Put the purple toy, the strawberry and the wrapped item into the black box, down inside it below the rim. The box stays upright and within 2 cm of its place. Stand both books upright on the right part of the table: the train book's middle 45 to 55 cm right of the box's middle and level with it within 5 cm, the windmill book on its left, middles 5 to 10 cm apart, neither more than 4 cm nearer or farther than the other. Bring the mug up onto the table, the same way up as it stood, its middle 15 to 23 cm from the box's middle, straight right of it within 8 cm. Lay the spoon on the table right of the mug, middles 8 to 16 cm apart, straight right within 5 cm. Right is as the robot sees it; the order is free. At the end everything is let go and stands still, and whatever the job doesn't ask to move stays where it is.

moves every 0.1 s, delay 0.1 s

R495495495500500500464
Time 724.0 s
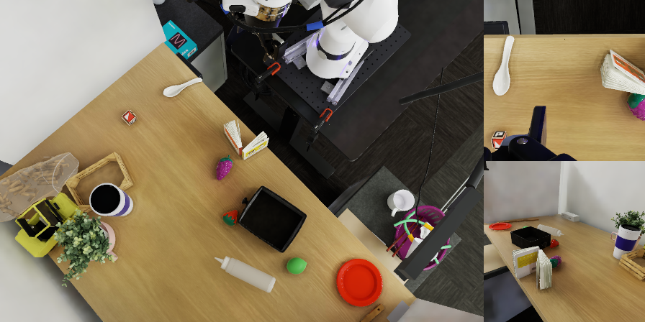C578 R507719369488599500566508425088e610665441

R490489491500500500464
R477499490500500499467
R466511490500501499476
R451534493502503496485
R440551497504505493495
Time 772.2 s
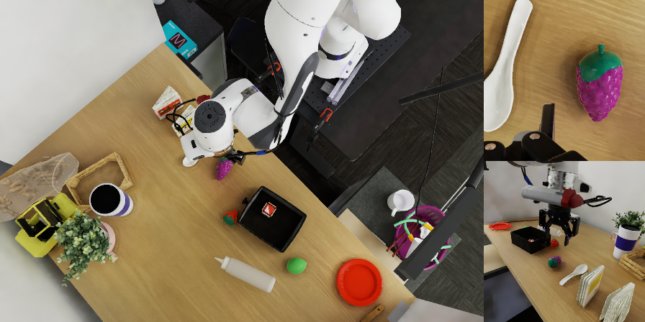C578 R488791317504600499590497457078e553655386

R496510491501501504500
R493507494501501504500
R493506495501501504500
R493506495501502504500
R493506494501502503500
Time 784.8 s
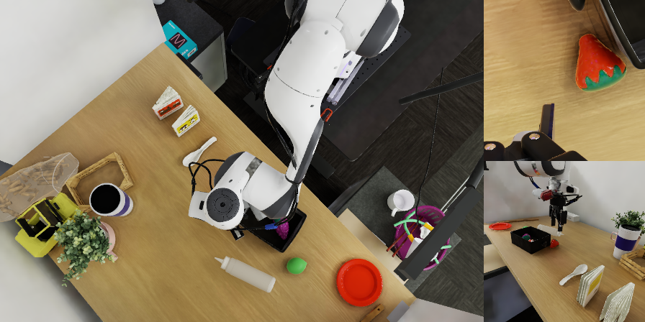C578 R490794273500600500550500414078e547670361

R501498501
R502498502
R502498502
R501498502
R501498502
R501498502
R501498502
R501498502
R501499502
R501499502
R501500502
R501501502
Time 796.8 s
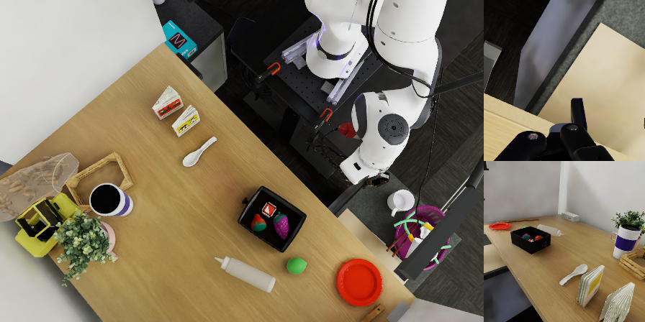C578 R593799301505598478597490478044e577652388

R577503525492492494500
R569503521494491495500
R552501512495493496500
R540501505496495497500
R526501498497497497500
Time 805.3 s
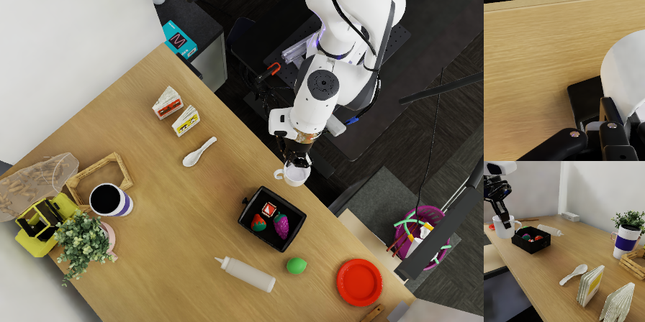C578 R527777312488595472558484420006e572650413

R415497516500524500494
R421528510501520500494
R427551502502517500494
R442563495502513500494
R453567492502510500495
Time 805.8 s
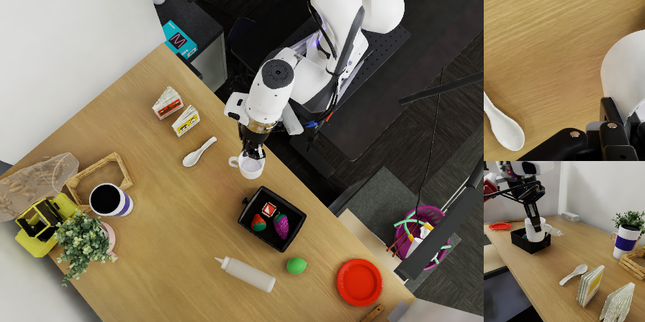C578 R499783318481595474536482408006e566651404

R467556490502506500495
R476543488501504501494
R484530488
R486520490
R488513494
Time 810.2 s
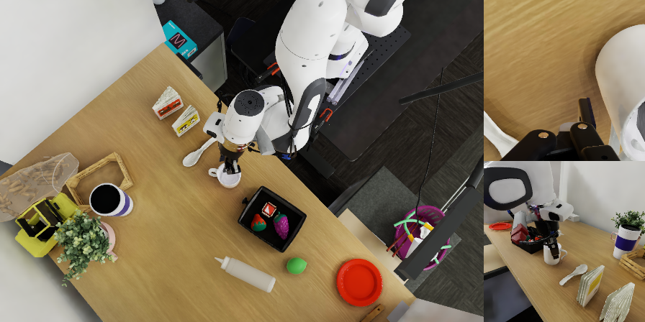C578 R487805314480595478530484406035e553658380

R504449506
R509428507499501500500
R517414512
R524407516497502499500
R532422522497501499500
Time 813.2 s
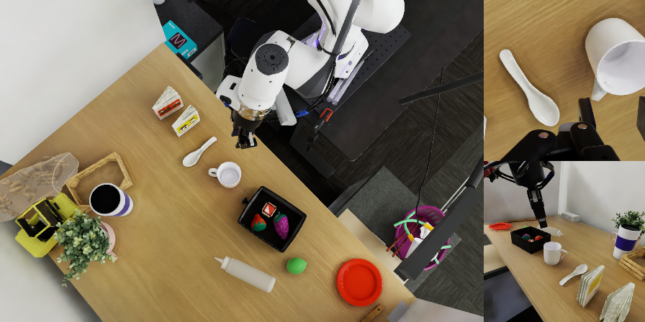C578 R497770325479595477530484406035e571650420

hold
hold
hold
hold
hold
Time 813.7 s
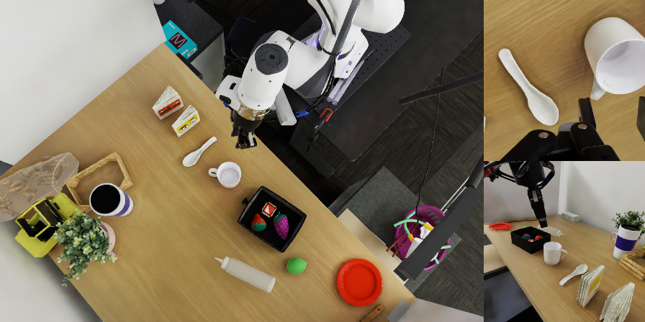C578 R497770324480595477530484406035e571650420

hold
hold
hold
hold
hold
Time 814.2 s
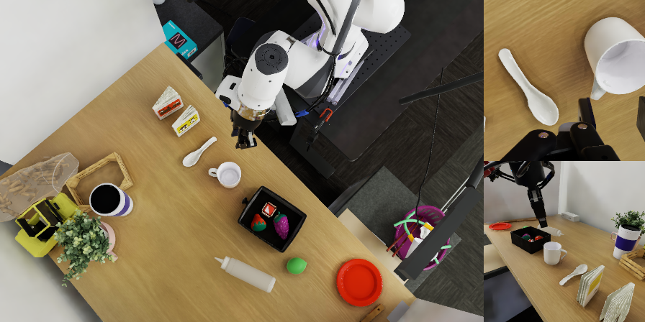C578 R497770324480595477530484406035e571650420

done
